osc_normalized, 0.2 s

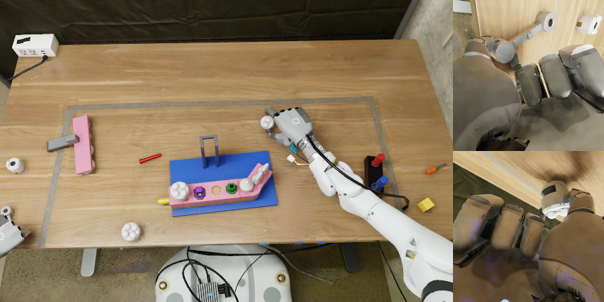R 661 -168 34, 51 25 -82, -85 0 -53, 39, tips -66 -140 228, -63 -192 230, -31 -146 129, -10 -149 126, 9 -156 117. L 343 580 13, 29 41 -86, 82 -58 0, 27, tips -51 146 218, -50 185 220, -20 149 122, 1 151 118, 20 157 110. Camera 107 0 1036, 42 -2 -91, -6 -100 0

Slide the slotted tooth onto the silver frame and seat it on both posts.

[0.000, 0.000, 0.022, 0.002, 0.010, -0.005, 1.00, 0.000, 0.000, 0.000, 0.000, 0.000, 0.000, 0.000, 0.000, 0.000, 0.000, 0.000, 0.000, 0.000, 0.000, 0.000, -0.002, 0.001, 0.028, 0.000, 0.000, 0.000, 1.00, 0.000, 0.000, 0.000, 0.000, 0.000, 0.000, 0.000, 0.000, 0.000, 0.000, 0.000, 0.000, 0.000, 0.000, 0.000]
